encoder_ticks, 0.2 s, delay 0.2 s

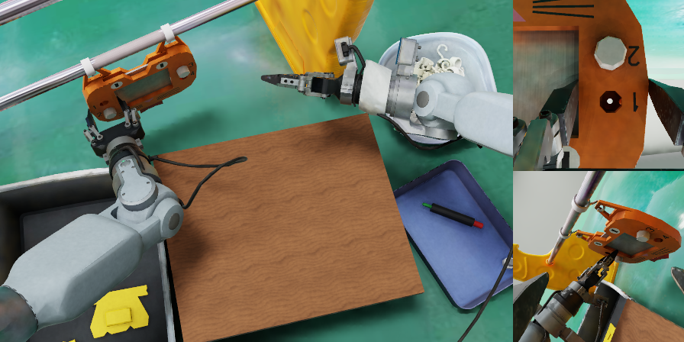R joints -4 50 -73 59 121 -6 -49, 600 -65 316, 42 90 -13, 43 -33 -84, 100. L joints 18 -56 60 -73 100 21 54, 662 232 211, 89 22 -39, -25 97 -3, 55. Camera 114 61 1193, 35 -8 -94, -21 -98 0
2006,2618,1223,2717,3420,1978,1488,100,2247,1405,2726,1220,3185,2291,2661,55

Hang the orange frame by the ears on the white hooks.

2006,2618,1223,2717,3420,1978,1488,100,2250,1402,2723,1229,3186,2292,2656,41
